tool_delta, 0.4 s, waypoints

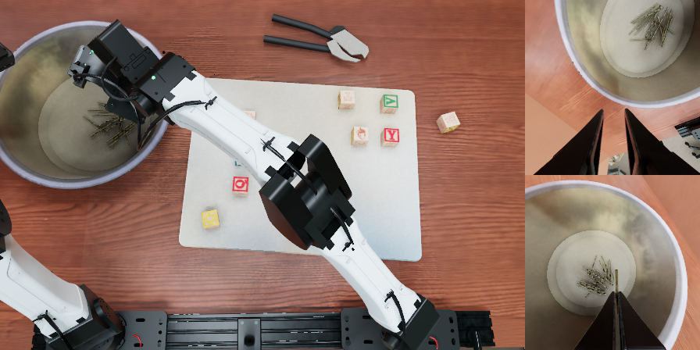R -245 733 394, -50 78 36, 36 -19 91, 3. L -453 661 329, -5 99 9, 77 10 -63, 27. Camera 856, 1 95 31, 100 -1 0

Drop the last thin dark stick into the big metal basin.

R511488534500508503498 L500500500500500500501
